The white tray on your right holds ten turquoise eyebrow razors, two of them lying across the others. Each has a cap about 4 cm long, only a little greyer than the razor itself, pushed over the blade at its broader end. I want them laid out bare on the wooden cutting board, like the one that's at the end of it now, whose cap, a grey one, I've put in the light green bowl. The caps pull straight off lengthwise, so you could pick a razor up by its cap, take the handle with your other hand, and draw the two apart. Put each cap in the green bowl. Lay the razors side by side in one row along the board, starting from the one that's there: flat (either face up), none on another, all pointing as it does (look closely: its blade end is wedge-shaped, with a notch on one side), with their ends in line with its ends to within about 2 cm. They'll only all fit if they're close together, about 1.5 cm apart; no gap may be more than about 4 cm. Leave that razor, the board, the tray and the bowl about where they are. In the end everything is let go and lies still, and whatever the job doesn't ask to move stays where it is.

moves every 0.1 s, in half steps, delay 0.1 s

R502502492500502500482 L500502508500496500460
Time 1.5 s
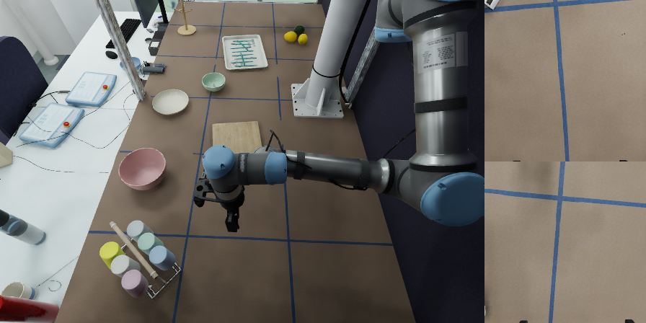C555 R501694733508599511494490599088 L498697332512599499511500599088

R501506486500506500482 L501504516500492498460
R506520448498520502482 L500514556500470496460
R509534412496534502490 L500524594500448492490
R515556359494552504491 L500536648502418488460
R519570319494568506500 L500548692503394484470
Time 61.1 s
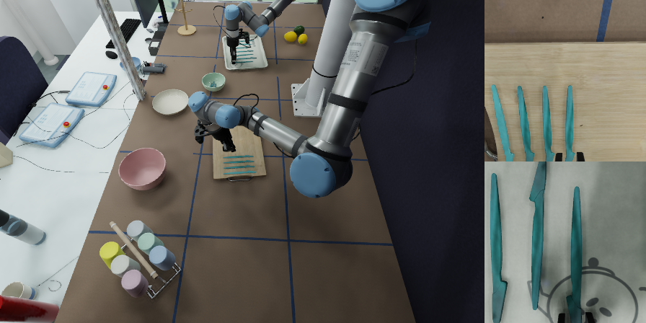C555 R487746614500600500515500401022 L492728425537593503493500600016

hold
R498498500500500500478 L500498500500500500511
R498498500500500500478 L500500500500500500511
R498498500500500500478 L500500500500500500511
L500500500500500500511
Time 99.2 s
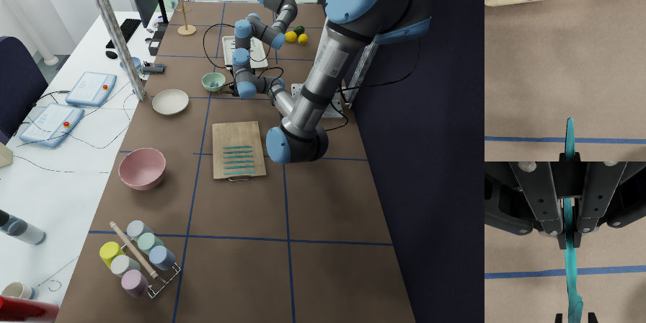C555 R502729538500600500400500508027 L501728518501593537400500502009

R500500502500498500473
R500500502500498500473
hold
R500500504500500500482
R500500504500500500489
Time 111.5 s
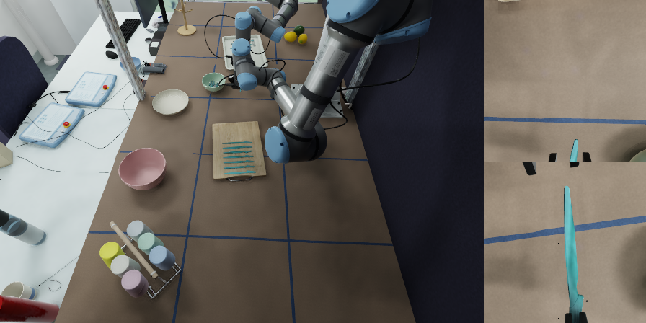C555 R502727552500600500401500513010 L501718520500593537400499501027

R496500460500484500490 L500498504
R499502480500492500490
R500502488
R500502494
R500502496
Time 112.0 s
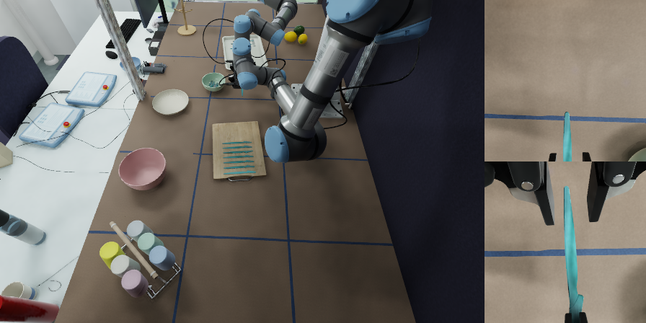C555 R502727545500600500400500504010 L501718521500593537400499500027

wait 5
L500504502
L500508504
L500524512500498500500
L501538520
L501550526
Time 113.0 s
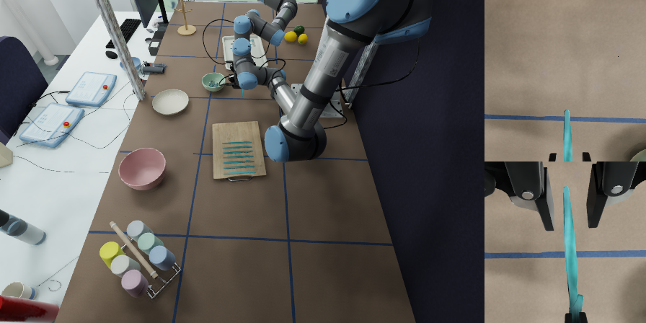C555 R502727545500600500400500504010 L501719521500593537400500501027

L501558528500496500500
L501550524
L501540520
L501526514
L500514508
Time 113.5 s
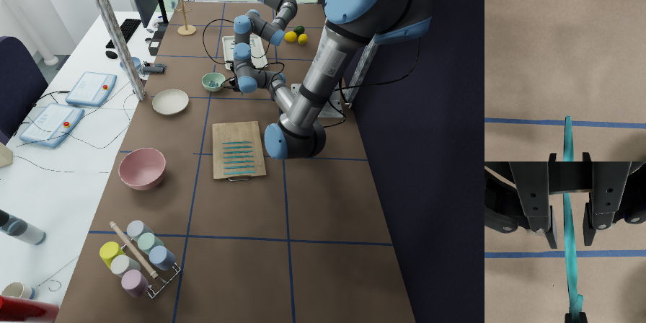C555 R502727545500600500400500504010 L501726525499593537400500499027

L500508504
L500504502
hold
L500500502500498500473
L500500502500498500473
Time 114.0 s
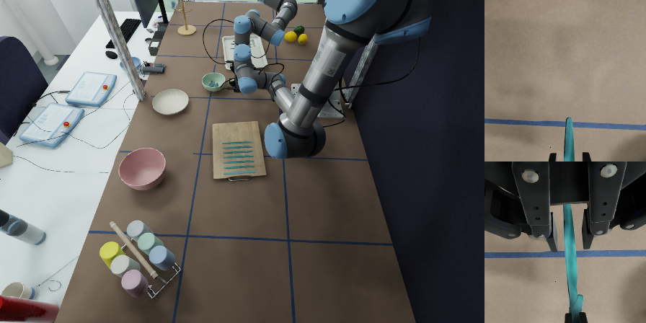C555 R502727545500600500400500504010 L501728525499593537400500499027

L500500502500498500473
hold
L500500498500498500488
R500500502 L500500496500500500491
R500500510 L500500488500500500491
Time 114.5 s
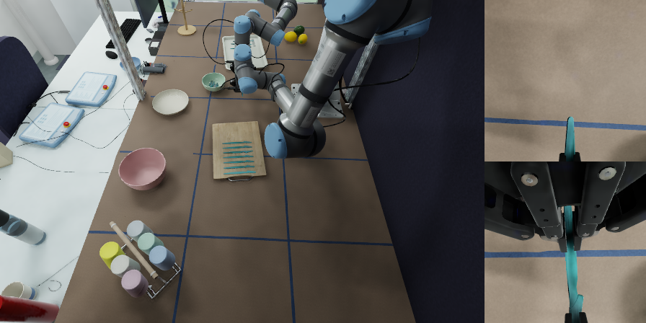C555 R502727545500600500400500504010 L501728525499593537400500498009

R499500520 L499500478500500500491
R499498532 L501500466
R498498542 L500500456
R494498540 L498498450500504500491
R491498534 L496500448500510500491
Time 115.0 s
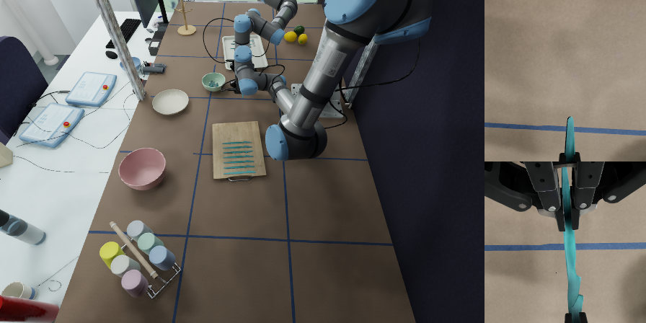C555 R502727548500600500400500504010 L502728522499593537400500498009

R461500526 L489498424500532500491
R431500521 L484498403500554500491
R375502517 L475498363500586500491
R326502515 L469498329500612500491
R298526514 L462500301500630500491
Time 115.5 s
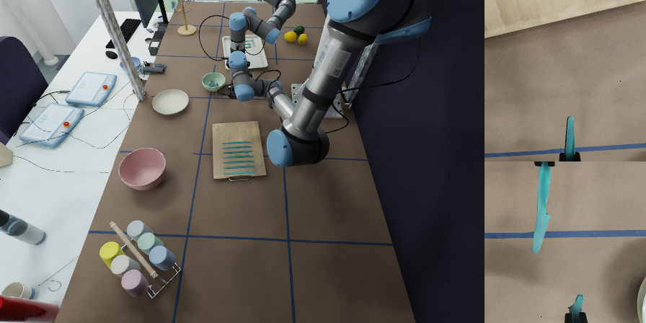C555 R494727552500600500400500504010 L500728510506593536402500519009

R286550514 L459500283502640498491
R318566513 L459516277502644498491
R370556511 L467516321502616498491
R404560508 L465534309502624498491
R440542504 L465538309502624498491
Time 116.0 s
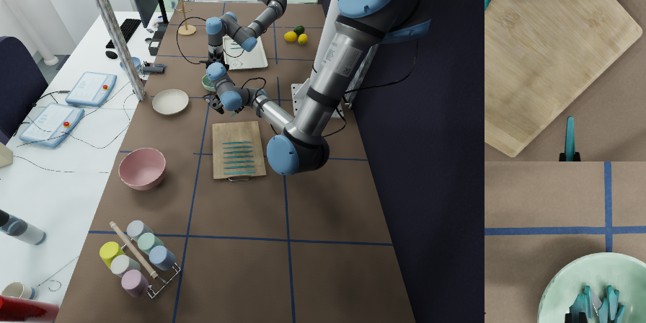C555 R467734554500600500400500504009 L495729483526593524432500573009

R462530501 L464540307502624498491
R478518501 L470532335502606496491
R488508498 L475522361500588496491
R494502498 L482512401500560498491
R496500498 L490506438500536498491
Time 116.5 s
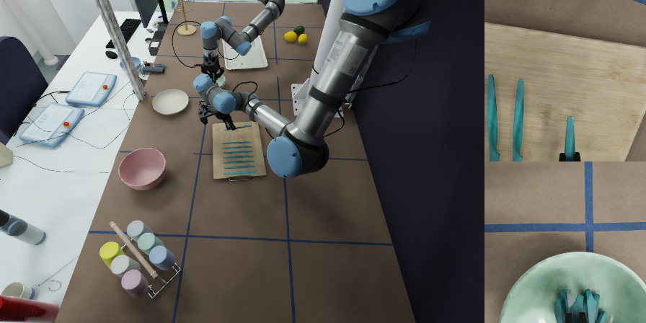C555 R461739555500600500400500504009 L490734460536593507480500598009

L495502464500518498491
L497500480500508500491
L498500488
L498500492
L498498496
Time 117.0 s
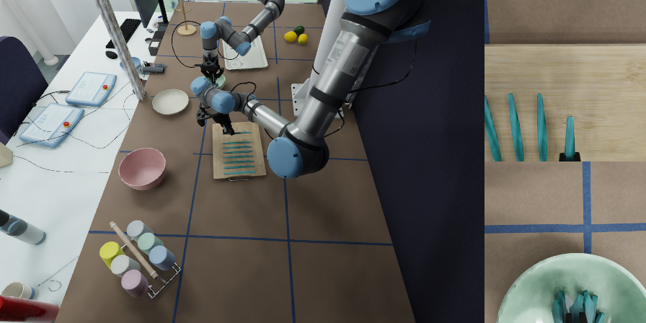C555 R460739555500600500400500504009 L490735454537593503492500600009

hold
hold
hold
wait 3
R502500500500500500514 L500502500
R502500500500500500512 L500504500
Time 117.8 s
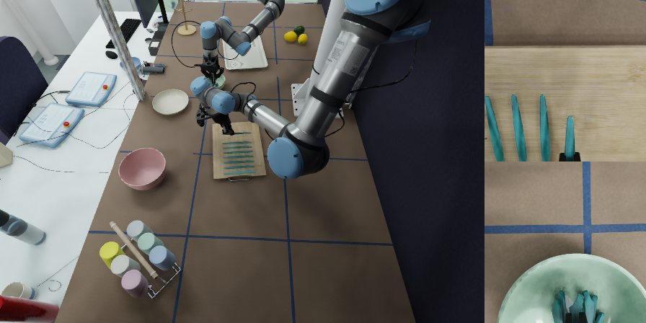C555 R460739555500600500400500504009 L489734453536593503492500600009

R502500500500500500512 L500512500
R500498502500500500512 L500520500
R502472502500500500510 L500530500
R502448504 L502538502
R511434524500508500500 L502538502
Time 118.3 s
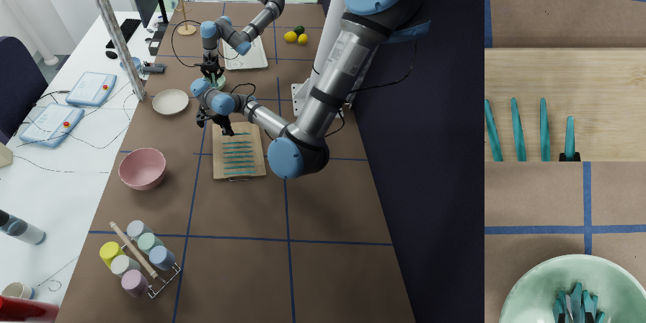C555 R461738555500600500400500504021 L489736453536593503492500600009

R522430543500516500500 L502536502
R548448590502534500500 L502528502
R569466633502550500500 L502524502
R591480673500566500500 L502516502
R606490700500576500500 L502512502
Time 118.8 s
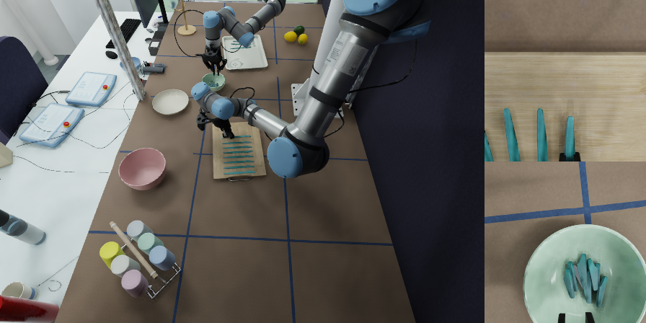C555 R466729564500600500401500516021 L489741453536593503492500600009

R617494718500582500500 L502508502
R623496725500586500500 L502506502
R625496729500588500500 L502504502
R627496731500588500500 L502504502
R627496731500588500500 L502502502
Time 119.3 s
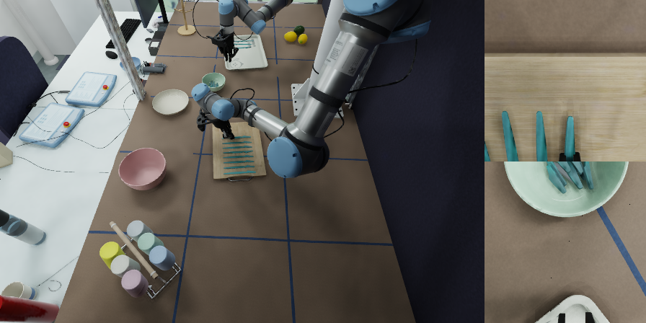C555 R483729596500600500417500555021 L489742453536593503492500600009

R627494731500588500500
R627510731500588500500
R627526729500590500500
R623544721500586500500
R618558712500582500500
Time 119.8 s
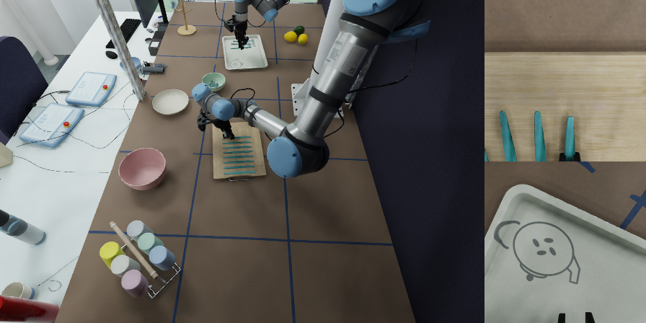C555 R502730631500600500450500587021 L490742453536593503492500600009

R597548674500568500500
R577534639500554500500
R552522594500536500500
R532512559500520500500
R517506531500510500500
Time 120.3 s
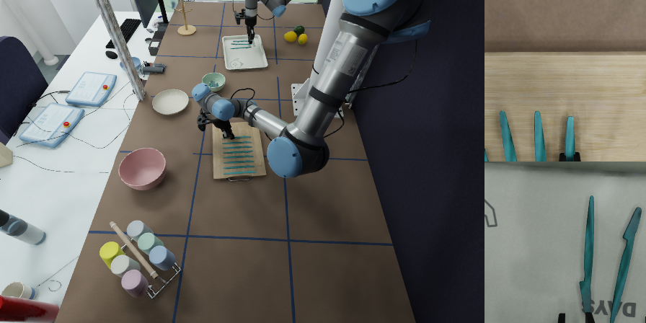C555 R515736656500600500482500598021 L490742453536593503492500600009

R509504518
R504502510
R502502506
R500502504
hold
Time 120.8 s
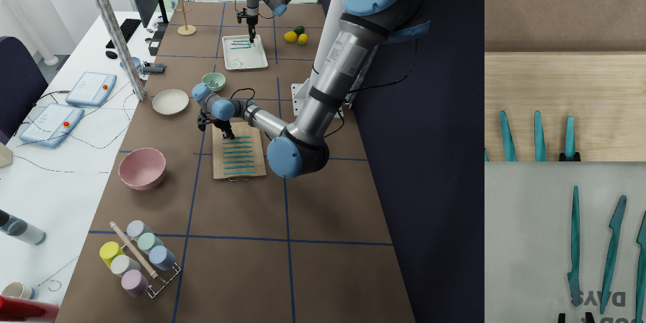C555 R517737659500600500485500599021 L490742453537593503492500600009

hold
hold
hold
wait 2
R496506496 L500500500500500498514
R494514496 L500500500500500498507
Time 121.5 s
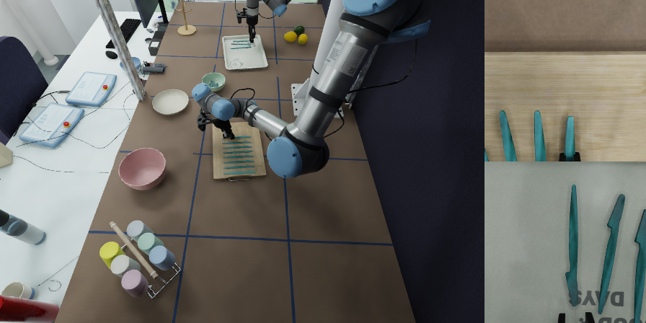C555 R517737659500600500485500599021 L490742453537593503492500600009

R484536497 L498500500500500498507
R478554495500502500500 L498500500500500500507
R478556495 L498480500
R480552495 L500462500
R488538496 L500434500
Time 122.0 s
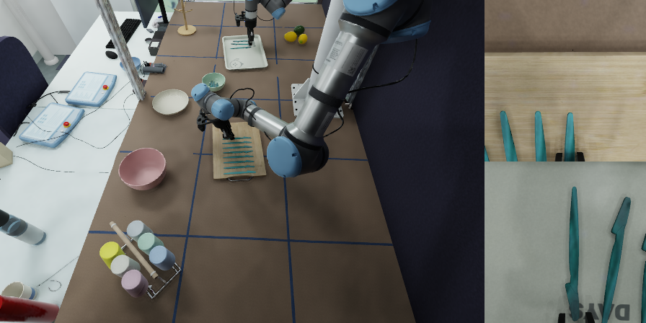C555 R514742659500600500485500599021 L489741453537593503492500600016

R492526496 L502414500
R496516498 L502420498
R500508498 L502432498
R500504498 L502456498
L502474500
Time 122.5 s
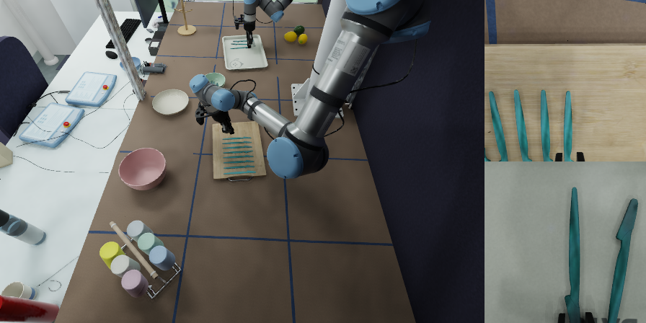C555 R513746659500600500486500599021 L489731454537593503492500600016

L502486500
L502494500
hold
hold
hold
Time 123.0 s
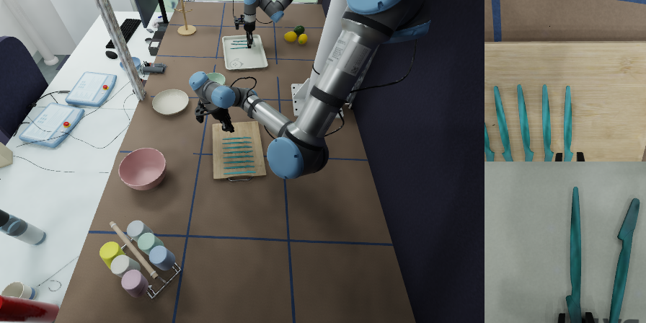C555 R513746658500600500486500599021 L489728454537593503492500600016

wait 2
R500500500500500500478 L500500498500500500511
R500500500500498500478 L500500500500500500511
R500500500500498500478 L500500500500500500511
L498500500500500500511
R500490500500498500487
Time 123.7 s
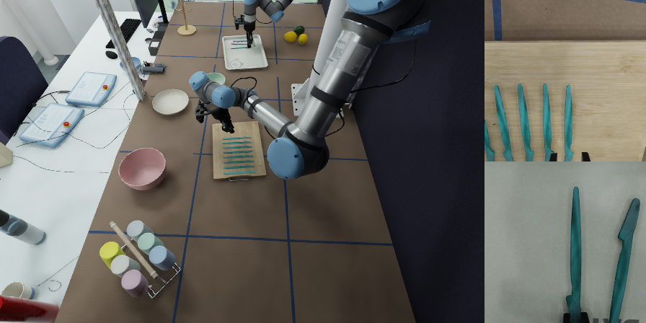C555 R513746658500600500485500599011 L490728453537593503492500600026

R500480500500500500490
R500440500500500500490 L500488500
R500402500500500500490 L500476502
R499386478500492500490 L503450524500486500500
R496380456500484500490 L506428548500474500500
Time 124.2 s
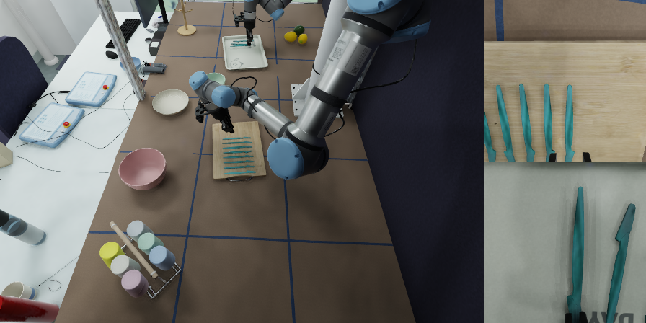C555 R513740658500600500484500599010 L489727453537593503492500600027

R492408402500466500490 L514434600500442500500
R486436356500450500490 L520448645500416500500
R480462307500434500490 L525466683500392500500
R486480338500444500490 L526482661502408498500
R483490319500438500490 L529490675502400498500
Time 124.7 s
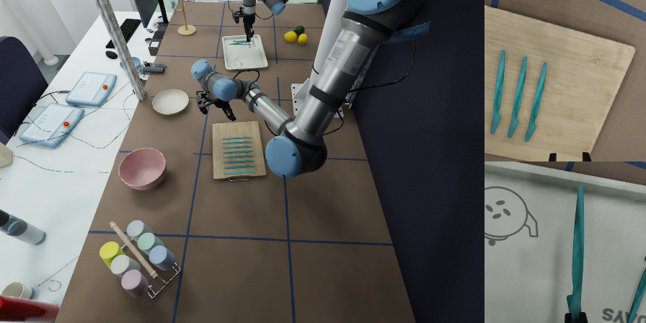C555 R511728642500600500466500594010 L491719468533593514461500592027

R489494368500454500490 L525494637502420498500
R486498342500446500490 L526498659502406498500
R483498317500436500490 L529500683502392498500
R480500285500426500490 L532500703502380500500
R477500261500418500490 L532500715502372500500
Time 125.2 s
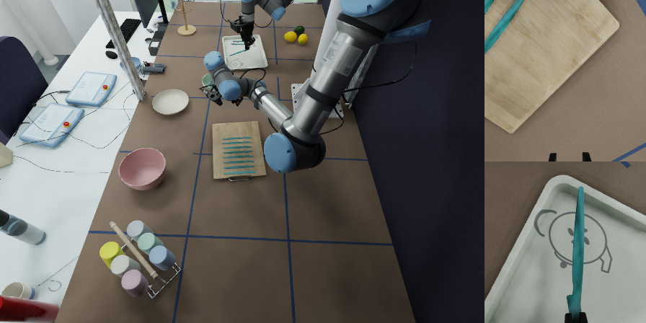C555 R509727617500600500439500580010 L494718492523593528422500563027

R476500249500412500490 L529498689502388500500
R476500241500410500490 L526496661504406500500
R476500239500410500490 L520494613504436500500
R478498237500410500490 L515496571504460498500
R478498255500416500490 L510498542502480498500
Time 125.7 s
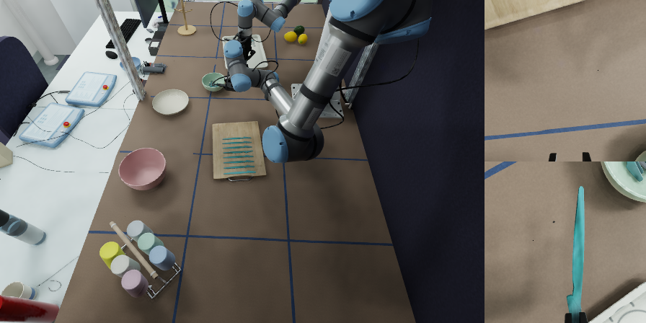C555 R505727580500600500411500545010 L497719517505593536401500515027

R481498273500422500490 L507498522502490498500
R485498322500438500490 L504500512
R489498368500454500490 L504502506
R495498416500472500490 L504502504
R496500452500484500490 L504500502
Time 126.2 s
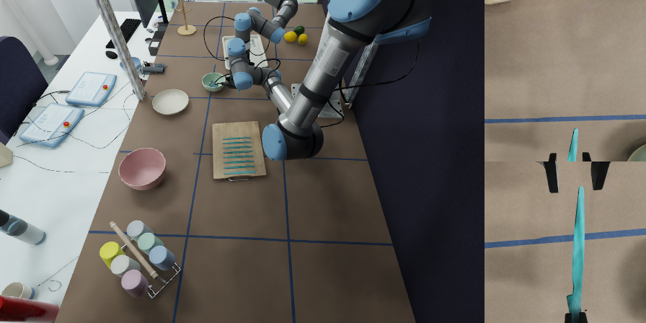C555 R502727549500600500400500509010 L498718521503593537400500508027

R499500476500492500490
R500502488
R500502494
hold
hold
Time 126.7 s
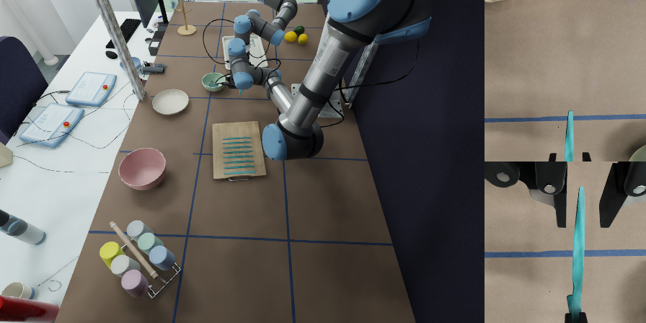C555 R502727545500600500400500504010 L499718521503593537400500508027

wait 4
L498506500
L498508502
L498524510
L499538518
L501550526
L503556532
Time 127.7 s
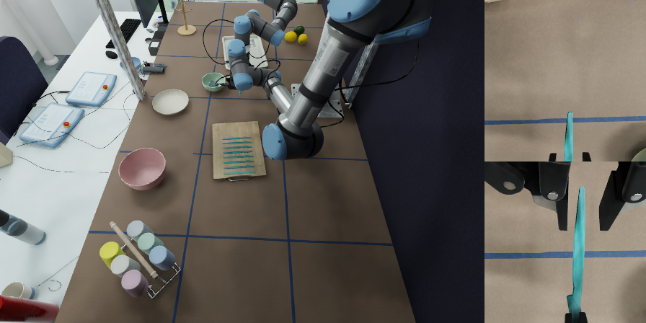C555 R502727545500600500400500504010 L498720521503593537400500508027

L503548526
L503538522500502502500
L503526516
L502516510
L500508508
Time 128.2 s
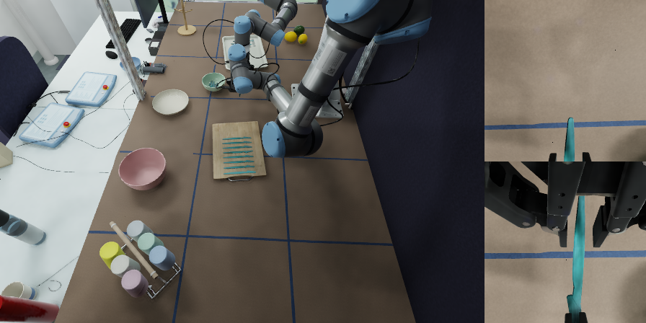C555 R502727545500600500400500504010 L499727524503593537400500508027

L500504506
L500502506
L500500504
L500500504
L500500502500498500473
L500500502500498500473
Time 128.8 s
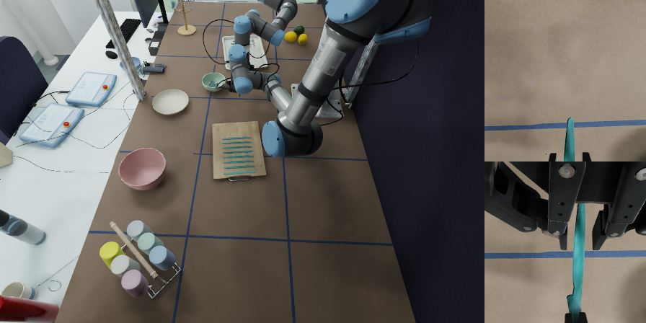C555 R502727545500600500400500504010 L499728525503593537400500509027

L500500500500498500473
hold
R500500502 L500500498500498500488
R500500502 L500500496500498500491
R500498512 L500500488500500500491
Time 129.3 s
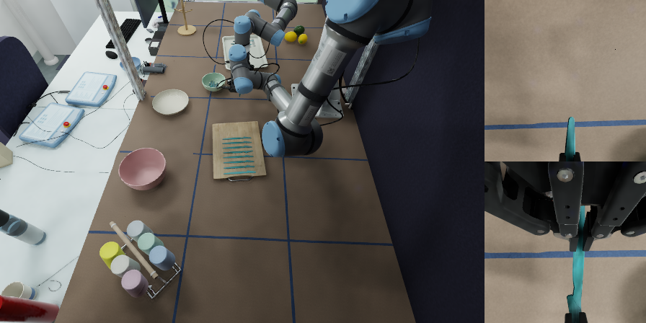C555 R502727545500600500400500504009 L499728525503593537400500508009

R503498520 L497500478500500500491
R503500534 L497500466
R504500542 L494500456
R500498540 L492498452500504500491
R495500534 L492498450500510500491
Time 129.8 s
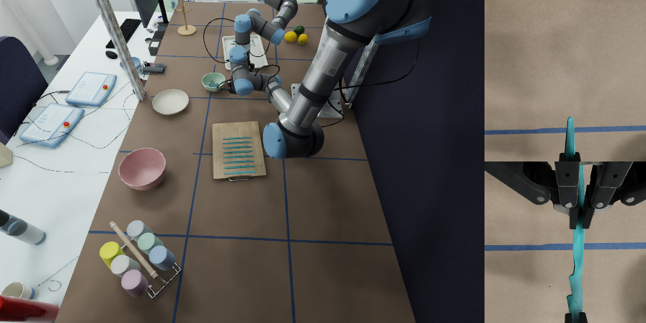C555 R502727548500600500400500504009 L499728522503593537400500508009

R461498530 L489498428500532500491
R431498527 L486498406500554500491
R375500529 L479498369500586500491
R327502533 L474498337500612500491
R299524534 L469504311500630498491
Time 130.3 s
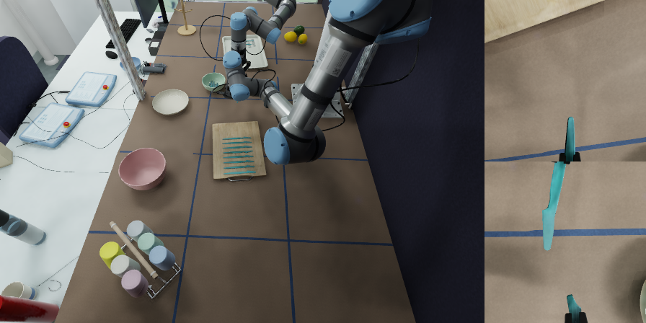C555 R495727553500600500400500504009 L497728510510593535404499528009

R285548536 L466506295500640498491
R317566531 L464528287500646498491
R353574526 L463548279502652498491
R403558518 L466548287502646498491
R440540510 L466544295502640496491
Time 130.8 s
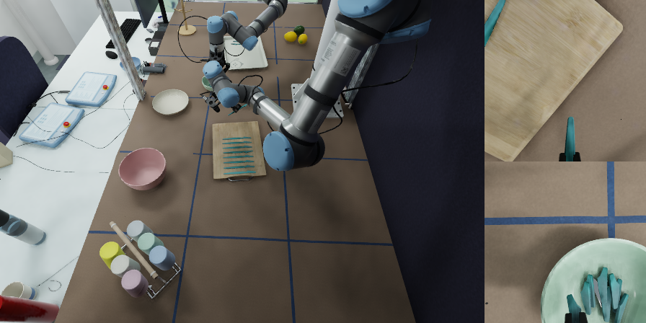C555 R467735558500600500400500504009 L493730485528594522439500579009

R466522505 L473534329502616496491
R482510501 L479522363502592496491
R490504498 L486514400502566496491
R494500498 L492506438500540496491
R496498498 L495502466500520498491
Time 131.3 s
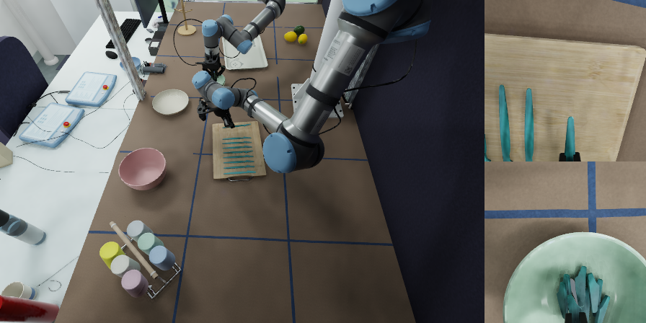C555 R462739559500600500400500504009 L489734464536593505486500599009

L497500482500510498491
L498500490
L498500494
L498500496
hold
